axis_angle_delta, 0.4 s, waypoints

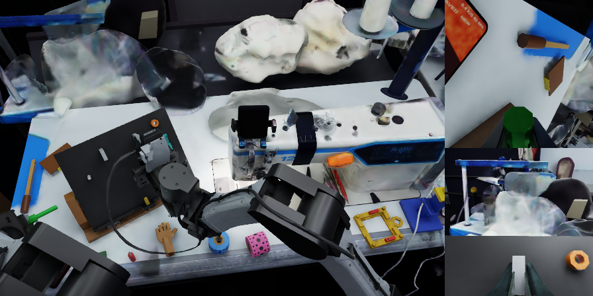R 410 231 165, 90 44 6, 44 -90 0, 8. L 281 491 85, 72 7 -69, 64 31 70, 17. Camera -95 109 820, 58 -7 -81, -13 -99 0

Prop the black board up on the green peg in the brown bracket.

right position: -1.3 -0.7 3.2; rotation: 0.85 -0.52 -0.03 4.0; gripper: 0.4
left position: 0.0 0.1 0.0; rotation: 0.17 -0.82 -0.54 0.3; gripper: 0.0
